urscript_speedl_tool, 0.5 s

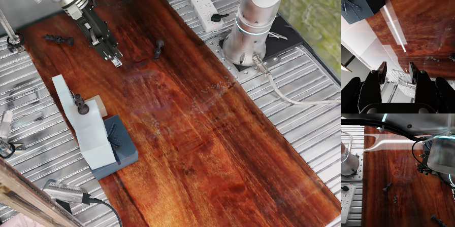R -145 807 603, 51 80 -32, -5 40 92, 42. Camera 1007, 2 89 46, 100 -2 0

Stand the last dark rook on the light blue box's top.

speedl(in_tool([-0.105, 0.175, 0.097, -1.01, -0.15, -1.00]), a=5)
rq_move(145)
